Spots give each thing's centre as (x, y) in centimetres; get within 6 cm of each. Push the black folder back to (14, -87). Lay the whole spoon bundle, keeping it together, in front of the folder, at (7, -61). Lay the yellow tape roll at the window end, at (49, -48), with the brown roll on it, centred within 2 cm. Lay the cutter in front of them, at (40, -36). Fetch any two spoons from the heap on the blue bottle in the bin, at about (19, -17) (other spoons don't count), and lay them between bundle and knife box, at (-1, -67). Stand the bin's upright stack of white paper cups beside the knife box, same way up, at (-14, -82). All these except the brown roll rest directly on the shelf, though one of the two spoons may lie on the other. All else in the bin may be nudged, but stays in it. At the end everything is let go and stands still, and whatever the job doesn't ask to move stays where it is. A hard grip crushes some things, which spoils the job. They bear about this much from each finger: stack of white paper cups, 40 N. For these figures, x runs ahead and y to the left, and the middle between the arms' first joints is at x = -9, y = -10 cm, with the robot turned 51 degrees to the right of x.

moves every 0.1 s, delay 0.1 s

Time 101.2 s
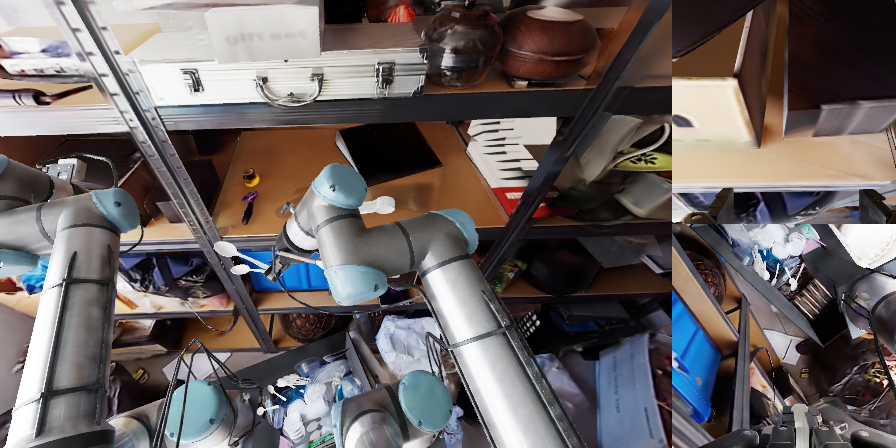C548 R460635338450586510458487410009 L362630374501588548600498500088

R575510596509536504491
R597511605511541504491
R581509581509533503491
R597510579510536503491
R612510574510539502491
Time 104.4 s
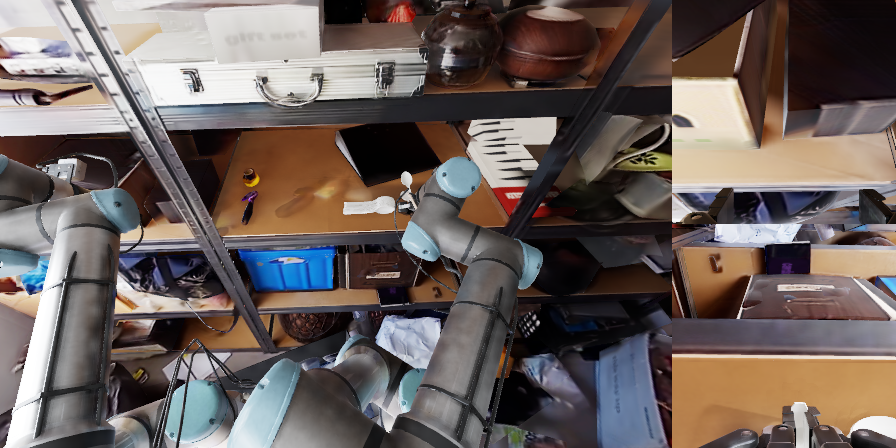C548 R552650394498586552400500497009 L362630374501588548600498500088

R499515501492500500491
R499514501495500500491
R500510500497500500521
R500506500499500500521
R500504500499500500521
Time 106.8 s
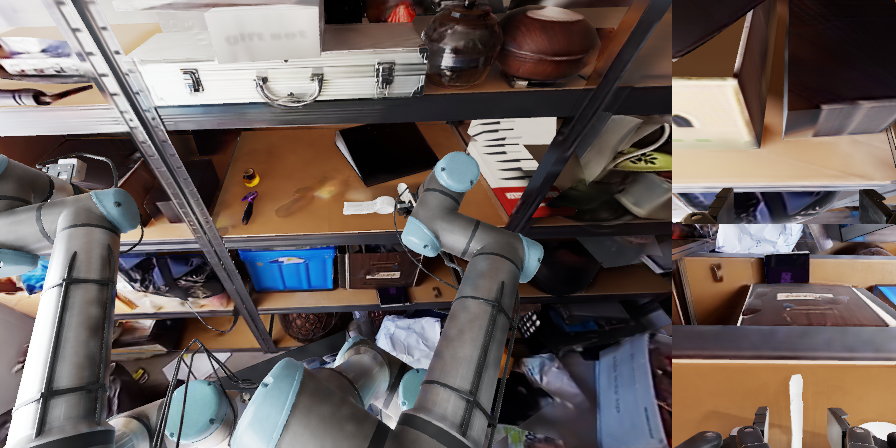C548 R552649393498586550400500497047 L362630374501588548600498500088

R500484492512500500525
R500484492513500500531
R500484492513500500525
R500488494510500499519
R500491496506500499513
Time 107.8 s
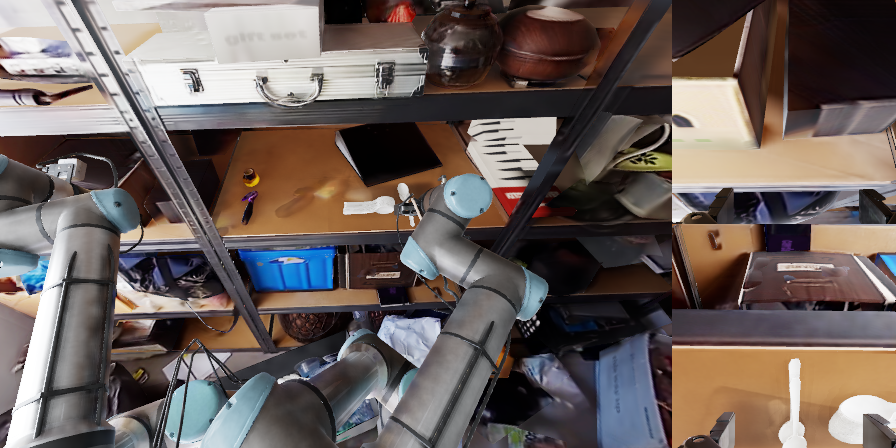C548 R552642390498577564400500497087 L362630374501588548600498500088

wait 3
R495500501500499500500
R483501501500496500500
R464503500499491500500
R441504498498485500500
R418506494497480499500
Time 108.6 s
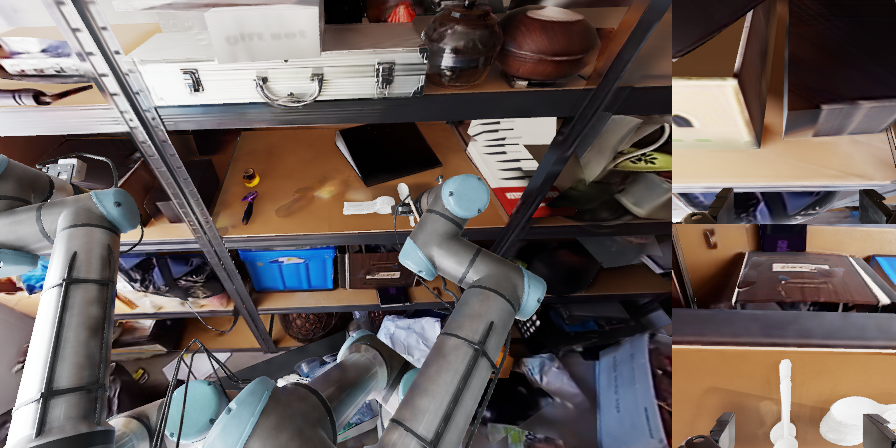C548 R547643390495577564400499493087 L362630374501588548600498500088

R397508486496474499500
R381510476495469499500
R369511464494466498500
R397508468495473499500
R395509456495471498500
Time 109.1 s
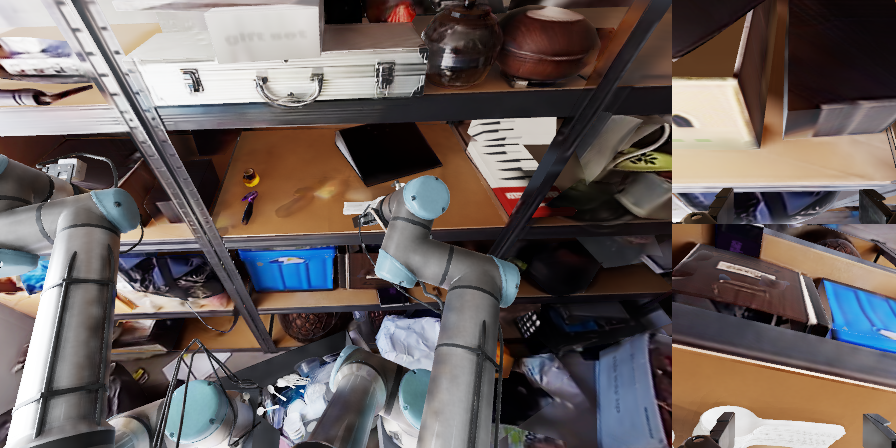C548 R518645384480580557405499467087 L362630374501588548600498500088

R394509445495469498500
R388509430495465497500
R412507441497472497500
R414508432497471497500
R420508426497471497500
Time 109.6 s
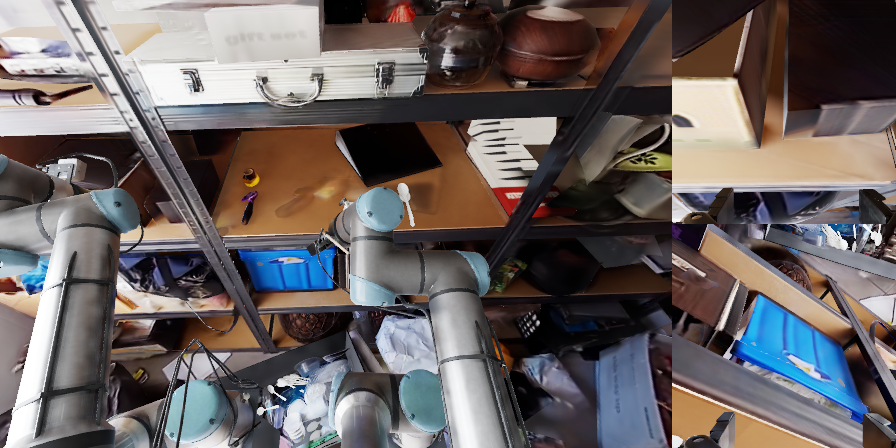C548 R487648367466583544421499439087 L362630374501588548600498500088

R423509418497470496500
R429509415497470496500
R440508419497473496500
R453506430498477497500
R468505446498483498500
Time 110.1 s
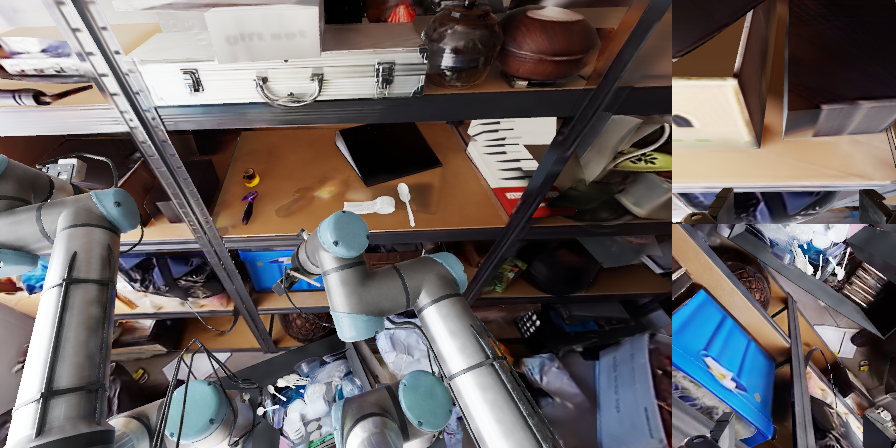C548 R466651343458586530442500418087 L362630374501588548600498500088

R480503465499489498500
R489502479500494499500
R495501489500497499500
R497500495
R499499498
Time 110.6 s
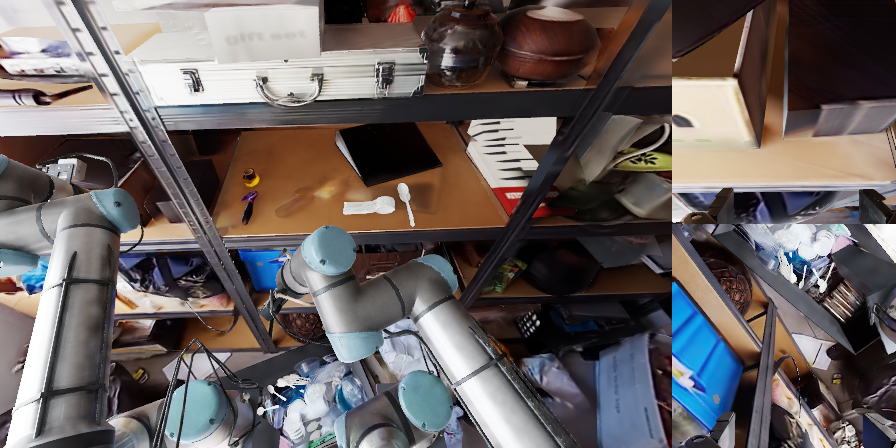C548 R460652332456587524452500412087 L362630374501588548600498500088

hold
hold
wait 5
R499502501
R496506505500497499500
R491513511501494498500
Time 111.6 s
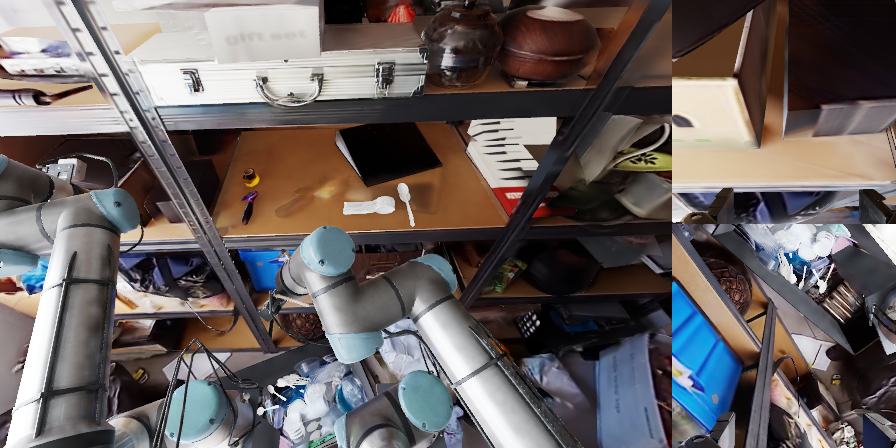C548 R459652332456587524452500412087 L362630374501588548600498500088

R485523519501489496500
R479534525502485494500
R473547531502480492500
R467559534503476491500
R463573536503472490500
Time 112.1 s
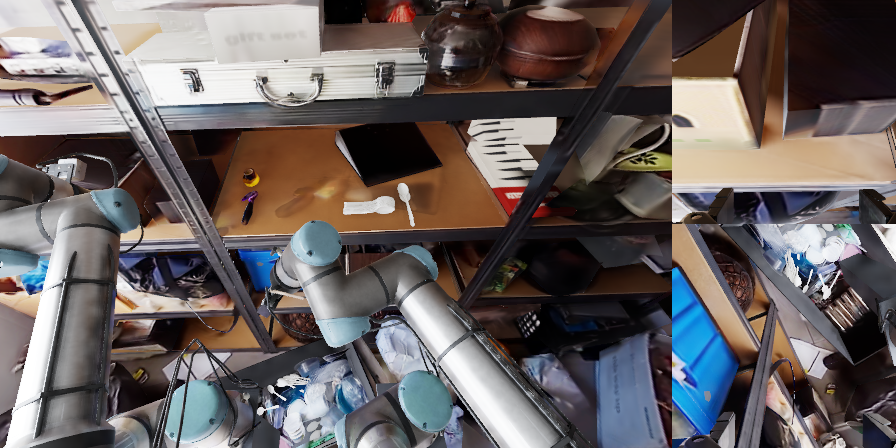C548 R454659338458588520463503407087 L362630374501588548600498500088

R459586534503468489500
R456600530503465488500
R456613524503462488500
R456625516503460488500
R468599508503469491500
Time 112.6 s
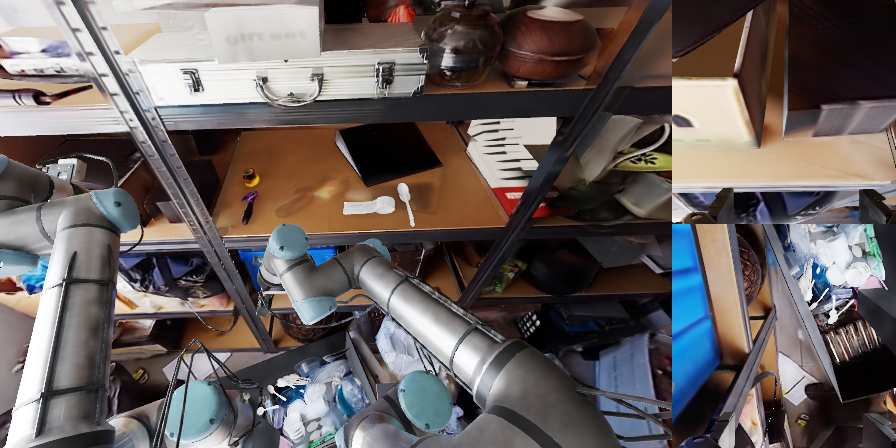C548 R440689348464593509501510400087 L362630374501588548600498500088

R470606500502467491500
R474614491502465491500
R476629482502461490500
R483604483501469492500
R487611474501467492500
